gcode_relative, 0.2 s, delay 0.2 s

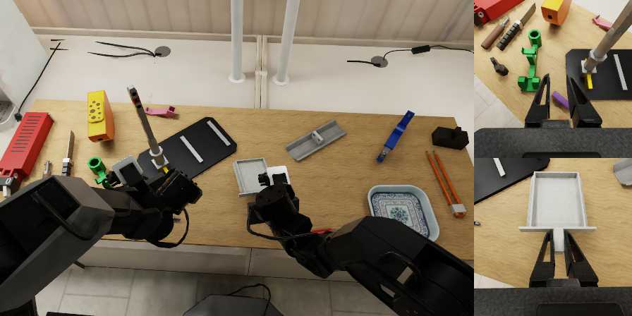R 357 -42 102, 72 29 -62, 27 -95 -13, 12. L 347 240 158, 65 57 -50, 66 -75 0, 20. Camera 40 -6 774, 53 4 -85, 7 -100 0

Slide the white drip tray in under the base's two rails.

T1 G91 G1 X6.7 Y7.5 Z-7.5 A-0.7 B-3.6 C7.3 S0.0
T2 G91 G1 X0.0 Y0.0 Z0.0 A0.0 B0.0 C0.0 S20.7
